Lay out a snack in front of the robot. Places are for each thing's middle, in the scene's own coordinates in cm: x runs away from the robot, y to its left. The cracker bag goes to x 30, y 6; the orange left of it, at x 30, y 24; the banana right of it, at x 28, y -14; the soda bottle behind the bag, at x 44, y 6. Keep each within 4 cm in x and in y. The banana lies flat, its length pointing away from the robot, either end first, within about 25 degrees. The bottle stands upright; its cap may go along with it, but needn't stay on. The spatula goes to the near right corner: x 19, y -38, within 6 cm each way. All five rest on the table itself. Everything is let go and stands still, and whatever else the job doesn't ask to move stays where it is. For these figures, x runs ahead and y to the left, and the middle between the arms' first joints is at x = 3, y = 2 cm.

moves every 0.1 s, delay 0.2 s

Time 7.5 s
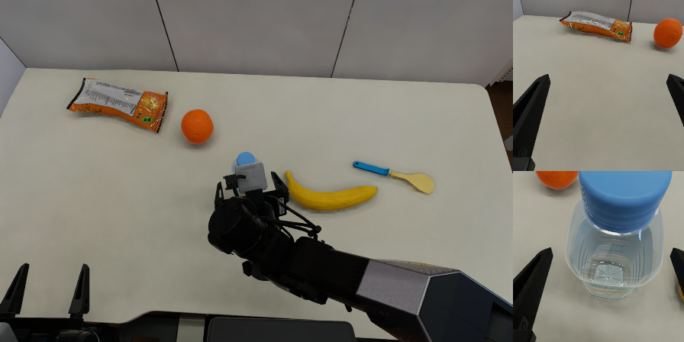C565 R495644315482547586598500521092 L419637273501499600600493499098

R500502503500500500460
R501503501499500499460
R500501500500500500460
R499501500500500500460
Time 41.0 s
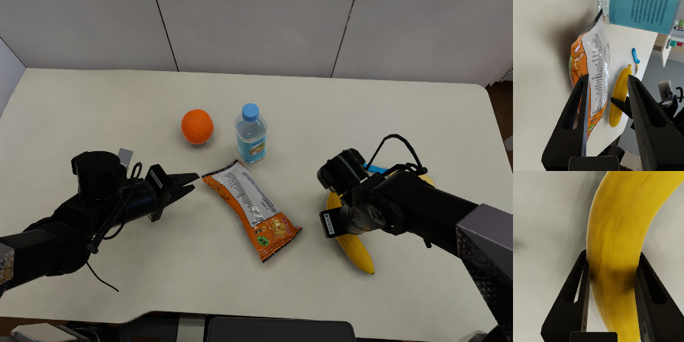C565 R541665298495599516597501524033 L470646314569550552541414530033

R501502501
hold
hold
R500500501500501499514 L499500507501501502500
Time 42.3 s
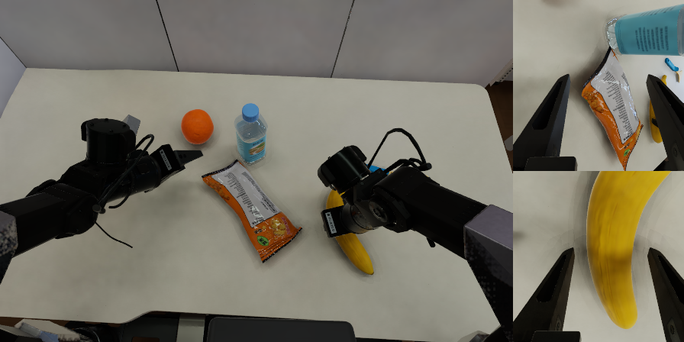C565 R542657297497599516597499524062 L468645327556563554574432502074

R499467501 L497503517506507516520
R498470501 L498502516505507516514
R499481501 L499502510502504509507
R499486501 L500502510502505509500
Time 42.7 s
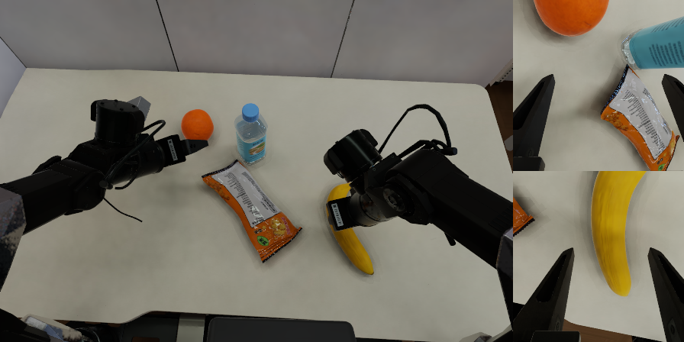C565 R542646297496599516597500524062 L466645334547568556586450489096

R500486500 L498503512504507514500
R499490501 L498502515505508516500
R499495501 L499503512504508515500
L500503508502504509500
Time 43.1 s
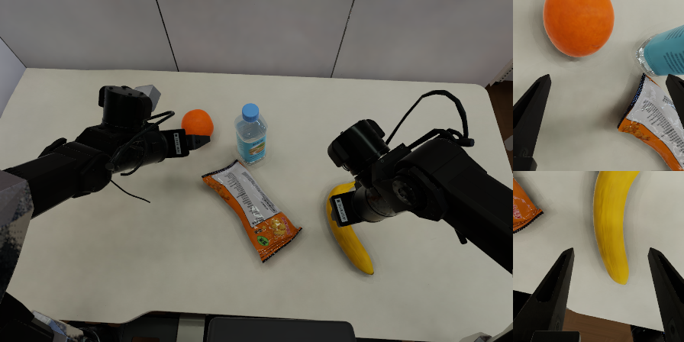C565 R542642297496598517597500524062 L465645338541572556591465479096

L500503507501504509500
L499503507502507513500
L500502506502505510500
L500503505502506510500
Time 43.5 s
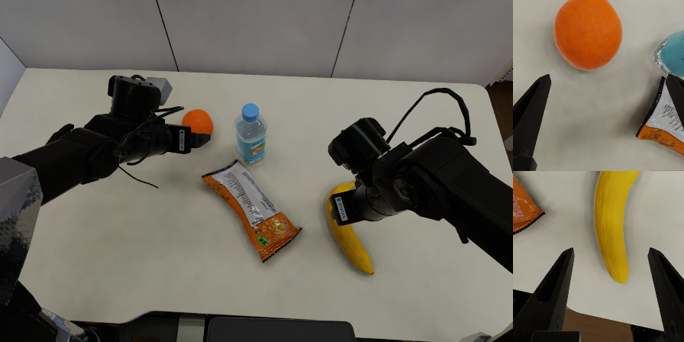C565 R542642297496598517597500524062 L465645341533576557593483469096

L499502505502508514500
L500502506502506511500
L501502506501504507500
L500503504500502504500
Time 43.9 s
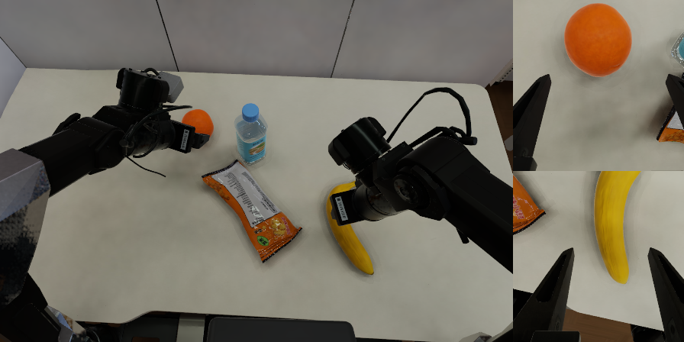C565 R542642297496598517597500524062 L464645343526578557592498460096

L501502502
L501502500
hold
hold
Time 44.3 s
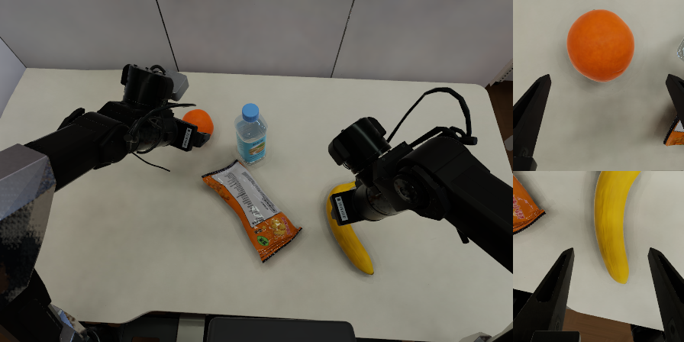C565 R542642297496598517597500524062 L464645344525578557591500459096

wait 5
L500509506
L500517511
L501522513499499500500
L501524512498498501500
